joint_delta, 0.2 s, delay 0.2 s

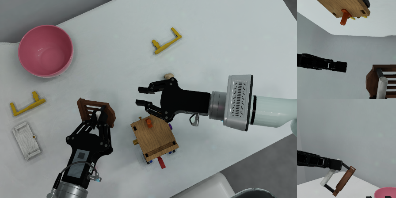R joints -9 99 -121 -98 128 29 253, 332 -38 241, 60 79 -17, 79 -61 -3, 20. L joints 23 -102 119 117 -95 -22 -122, 326 60 279, 70 -68 -21, 61 73 -32, 9. Camera 171 35 949, 21 -11 -97, -47 -88 0

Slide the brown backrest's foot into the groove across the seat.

R361646521545538576365499 L557374532473392492626491
